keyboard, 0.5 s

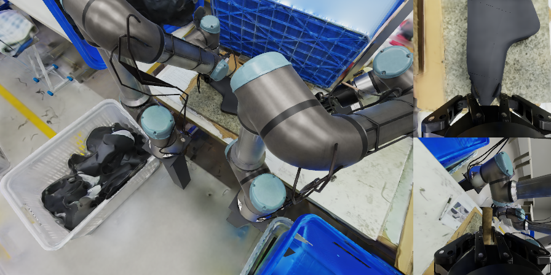R 352 710 421, -70 71 -5, -71 -71 -5, 25. L 17 913 743, 1 100 -1, -59 0 -81, 55. Camera 954, 0 91 41, 100 0 0

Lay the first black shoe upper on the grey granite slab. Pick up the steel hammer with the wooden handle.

R> x25 L> d1 f1 z33
